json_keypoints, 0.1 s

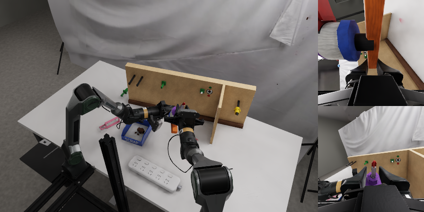R 363 -24 279, 82 58 1, 57 -80 -20, 33. L 424 55 172, 77 -62 -15, 7 31 -95, 22. Camera -314 -331 1018, 60 38 -70, 53 -85 0
{"right": {"points": [265.4, -93.1, 278.0, 348.4, -2.7, 284.0, 378.5, -45.3, 273.2]}, "left": {"points": [331.1, 129.0, 189.5, 425.3, 61.5, 151.9, 422.5, 48.5, 191.7]}}

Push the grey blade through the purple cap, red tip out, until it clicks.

{"right": {"points": [256.2, -99.2, 277.1, 339.7, -9.1, 283.0, 369.6, -52.0, 271.8]}, "left": {"points": [332.7, 134.4, 195.5, 424.7, 61.5, 168.9, 424.1, 56.3, 188.2]}}
